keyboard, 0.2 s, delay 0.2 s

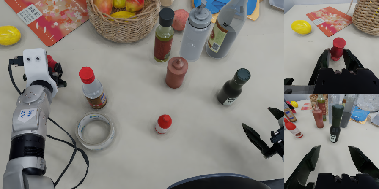R 259 587 178, -45 43 78, 87 0 49, 69. L -232 622 336, -7 53 84, 100 0 8, 30. Camera 668, 0 93 38, 100 0 0

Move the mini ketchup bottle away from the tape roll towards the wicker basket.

L> f6 x10
